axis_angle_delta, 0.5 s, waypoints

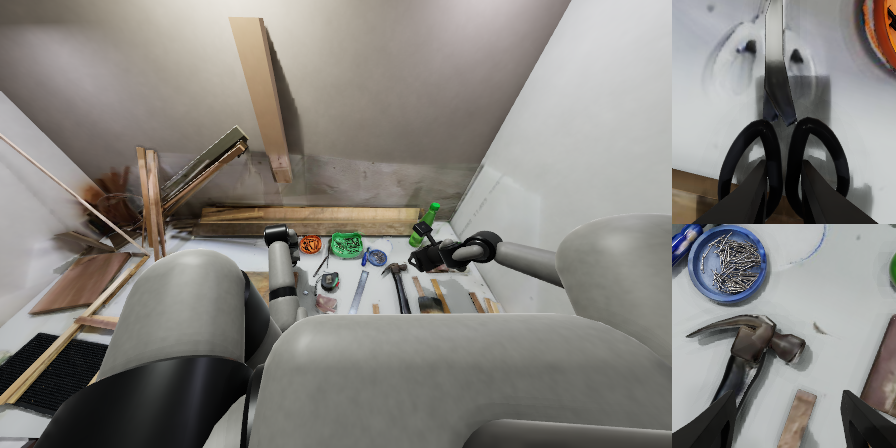R 432 -220 125, 46 21 -86, 43 -90 0, 56. L 473 249 48, 29 8 -95, 24 -97 -1, 18. Base. Camera 63 61 677, 70 0 -72, 0 -100 0

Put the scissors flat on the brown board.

right gripper: 5.7
left position: 0.3 0.0 0.9; rotation: 0.63 -0.73 -0.25 0.7; gripper: 0.0
base: 0.0 0.0 0.0
